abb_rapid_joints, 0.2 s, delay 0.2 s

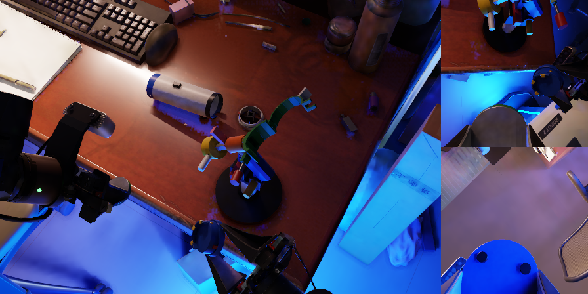R joints 62 90 19 74 13 128, 225 24 163, 67 74 5, -45 46 -77, 56. L joints -10 78 96 -82 30 12, 259 168 287, 26 -55 -79, -53 -77 37, 41. Camera 2 -4 879, 48 4 -88, 2 -100 -3
T_ROB_R: MoveAbsJ [61.7,89.6,19.0,74.2,13.3,127.6], vmax, fine, tool0;
T_ROB_R: g_MoveTo 55.5;
T_ROB_L: MoveAbsJ [-10.0,77.7,95.7,-82.0,30.0,11.6], vmax, fine, tool0;
T_ROB_L: g_MoveTo 41.1;

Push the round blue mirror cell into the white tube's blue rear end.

T_ROB_R: MoveAbsJ [65.5,102.7,32.2,83.1,16.7,143.8], vmax, fine, tool0;
T_ROB_R: g_MoveTo 15.4;
T_ROB_L: g_MoveTo 0.0;
